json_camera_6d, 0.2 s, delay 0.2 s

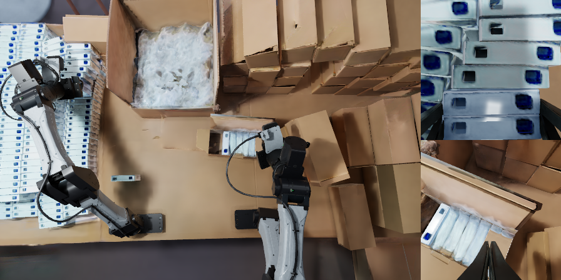R 173 2 902, -21 -51 83, 93 -36 1, 3. L -483 -189 954, -4 -38 92, 100 -7 1, 85. Camera 1101, 0 -12 -99
{"right": {"position": [0.173, 0.002, 0.902], "rotation": [-0.296, -0.777, -0.556, 0.932, -0.363, 0.012], "gripper": 0.003}, "left": {"position": [-0.483, -0.189, 0.954], "rotation": [-0.064, -0.923, -0.380, 0.997, -0.073, 0.010], "gripper": 0.085}}

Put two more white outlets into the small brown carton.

{"right": {"position": [0.154, -0.038, 0.891], "rotation": [-0.558, -0.710, -0.429, 0.757, -0.647, 0.086], "gripper": 0.003}, "left": {"position": [-0.483, -0.187, 0.949], "rotation": [-0.067, -0.926, -0.372, 0.997, -0.074, 0.003], "gripper": 0.070}}
